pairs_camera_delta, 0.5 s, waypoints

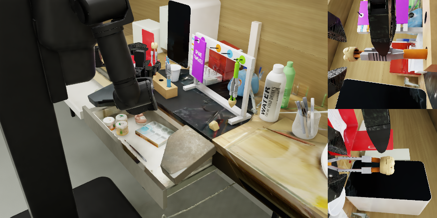R -53 -239 1573, 27 -49 83, 96 14 -23, 37. L -86 -311 1541, 97 -21 11, -20 -46 87, 48. Camera 737, -1 -85 -52

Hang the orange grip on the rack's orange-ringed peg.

R: position x=-3 y=+20 z=+7 rotation rx=-0.9 ry=-0.5 rz=+0.9 grip=+1 | L: position x=-7 y=+2 z=+0 rotation rx=+0.5 ry=+0.1 rz=+0.1 grip=-1
